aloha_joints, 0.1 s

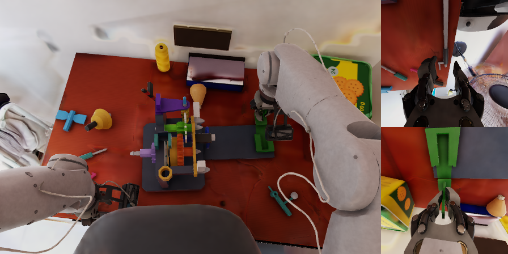R joints 41 -84 -79 -64 -105 -10 -60, 525 -244 57, -2 -5 -100, -2 100 -5, 5. L joints -72 -80 82 -133 -1 -27 -11, 241 222 52, -11 0 -99, -99 4 11, 36. Camera 167 -24 852, 37 0 -93, 0 -100 0
[-1.263, -1.395, 1.424, -2.321, -0.025, -0.471, -0.196, 0.30, 0.709, -1.466, -1.373, -1.117, -1.828, -0.171, -1.046, 0.04]

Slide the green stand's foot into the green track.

[-1.263, -1.395, 1.424, -2.321, -0.025, -0.471, -0.196, 0.31, 0.784, -1.422, -1.372, -1.232, -1.828, -0.156, -0.986, 0.00]
